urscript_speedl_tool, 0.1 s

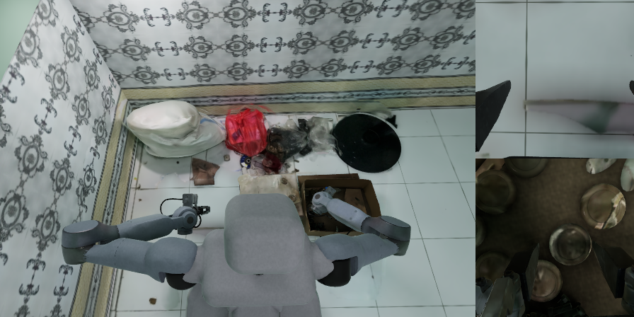R 435 1533 476, 19 95 23, 74 1 -67, 51. L -225 1326 405, -1 91 42, 100 0 2, 101. Camera 1557, -1 89 45, 100 2 0

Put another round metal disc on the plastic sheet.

speedl(in_tool([-0.009, 0.000, 0.020, 0.00, 0.00, 0.00]), a=5) # right
rq_move(137) # right
speedl(in_tool([0.000, 0.000, 0.000, 0.00, 0.00, 0.00]), a=5) # left
rq_move(1) # left
